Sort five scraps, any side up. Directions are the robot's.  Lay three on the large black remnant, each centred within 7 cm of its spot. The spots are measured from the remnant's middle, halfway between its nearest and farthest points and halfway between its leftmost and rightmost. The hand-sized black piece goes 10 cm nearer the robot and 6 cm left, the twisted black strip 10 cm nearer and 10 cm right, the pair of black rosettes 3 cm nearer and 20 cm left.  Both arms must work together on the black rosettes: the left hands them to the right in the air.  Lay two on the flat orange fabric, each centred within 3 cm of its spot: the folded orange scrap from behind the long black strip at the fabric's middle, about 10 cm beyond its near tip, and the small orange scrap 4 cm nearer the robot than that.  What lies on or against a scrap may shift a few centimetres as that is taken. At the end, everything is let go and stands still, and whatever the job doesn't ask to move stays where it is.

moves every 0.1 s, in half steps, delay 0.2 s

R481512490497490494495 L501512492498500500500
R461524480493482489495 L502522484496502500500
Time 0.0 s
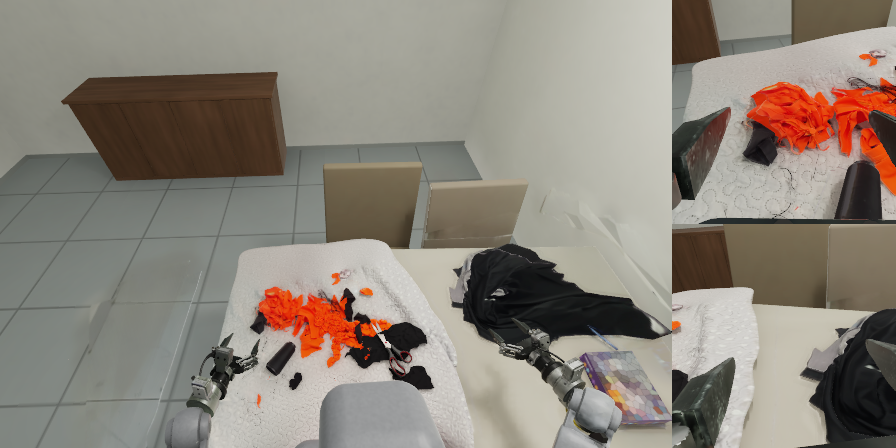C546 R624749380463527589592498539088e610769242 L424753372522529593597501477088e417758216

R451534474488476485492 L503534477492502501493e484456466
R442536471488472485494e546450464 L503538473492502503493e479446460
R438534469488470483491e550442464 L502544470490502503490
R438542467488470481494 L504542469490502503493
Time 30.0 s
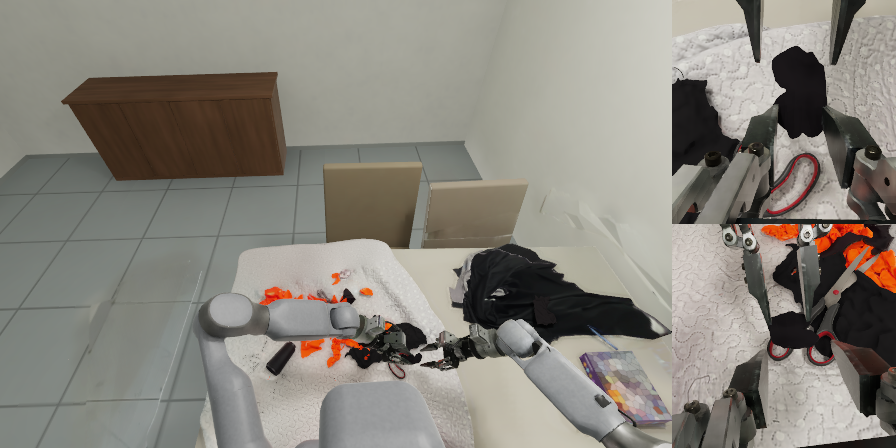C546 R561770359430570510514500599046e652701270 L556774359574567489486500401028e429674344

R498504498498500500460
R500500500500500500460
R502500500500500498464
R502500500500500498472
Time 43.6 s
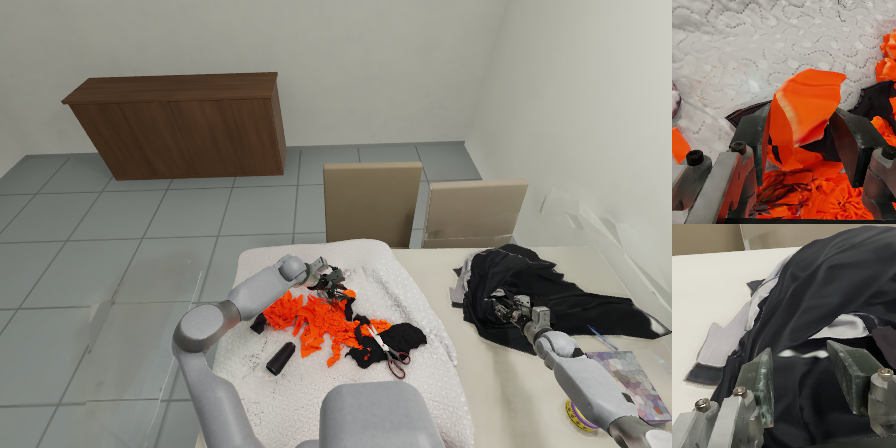C546 R641779418488554584599501514040e652700272 L504777421562576518528500404038e411687337

R424496485 L454498465498500504490
R422492487496500500500 L454500465
R422498485 L452500465
R420494487496500500500 L450504466
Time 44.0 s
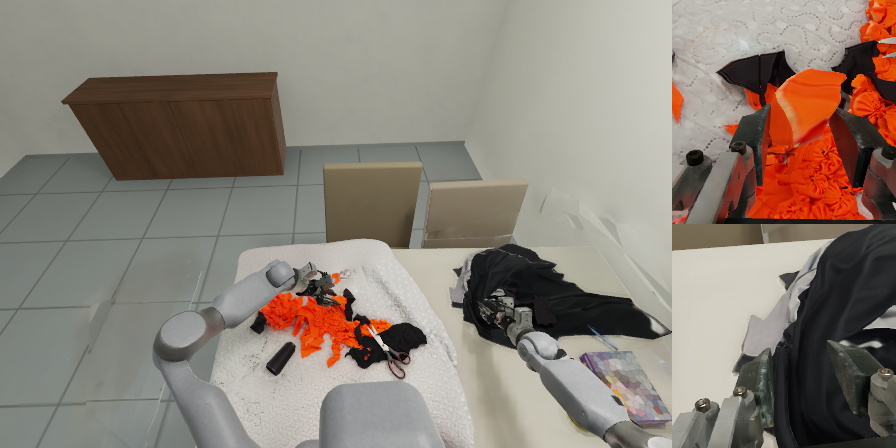C546 R627779415488556582599501513040e652700270 L495776414561577518528500404038e403685331

R420496485494498499500 L454506465498500502490
R418498486494498499500 L456512465498502504490
R418496488 L456514467
R418498486496498500500 L456520469500500502490
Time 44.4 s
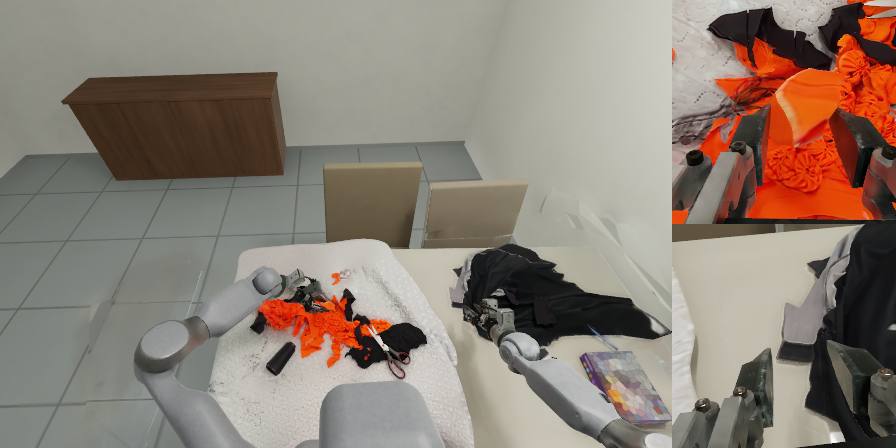C546 R613779412490559580599501512040e652699273 L485778408560578517528500404038e396684325

R421504481494498499500 L456526469498500504490
R419500483494498499500 L460532470
R419502481494498499500 L462534472
R419500483 L465540474498500502490
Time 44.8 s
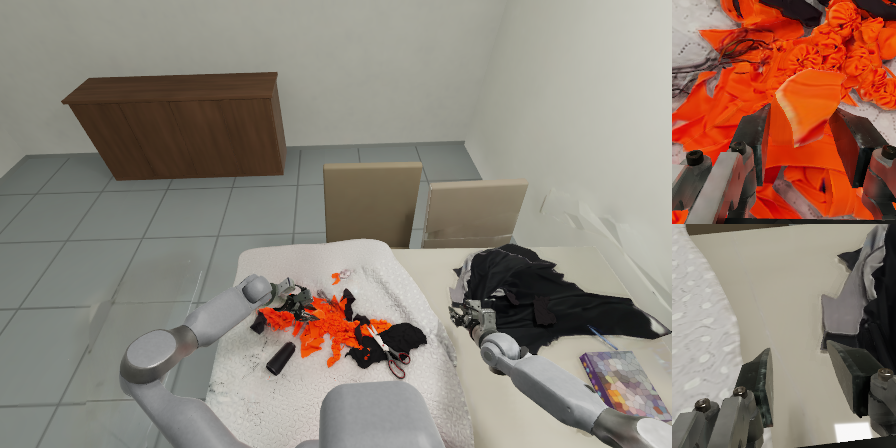C546 R599778409491561579599502510040e651695280 L476783402558580517527500404038e391684320

R419500483496498498500 L469542476
R419500483494498499500 L482538486
R416498484494498499500 L489538491
R420498485 L493536495
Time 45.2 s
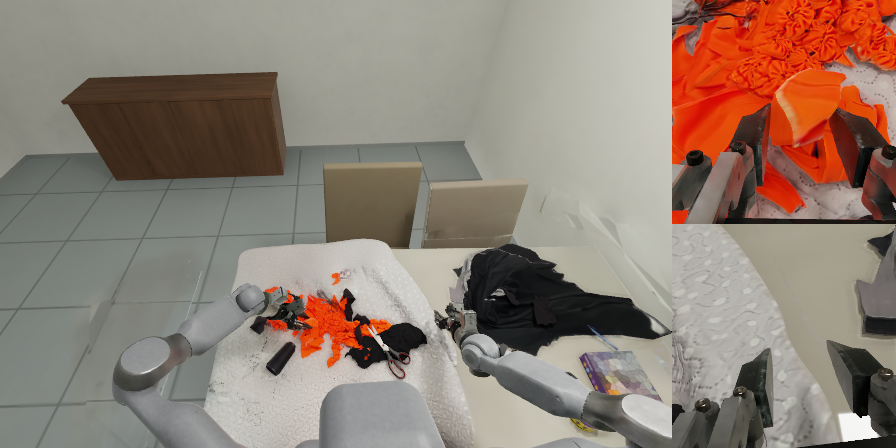C546 R585778406492564576600502509040e648690291 L470790398557580516527500404038e389687317

R418498486496496500500 L496522498500500502514
R419502483494498499500 L498508500500500502513
R422498485 L498500502500500500511
R419498483496498498500 L498480502
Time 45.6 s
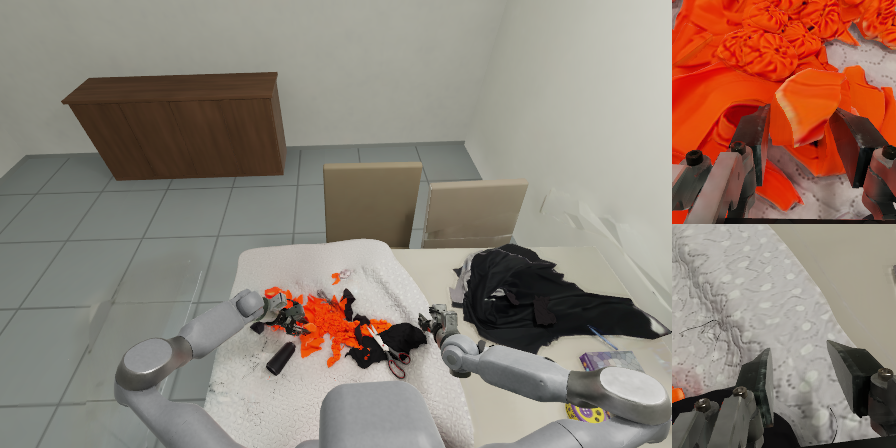C546 R571778403493567574600502508040e643685304 L469795397557581516527500404046e389688317

R421500483494498501500 L498460502
R416496486496496500500 L496438500502498500500
R420498485496498498500 L494430497502496500500
R417500484496498498500 L480438486503488496500
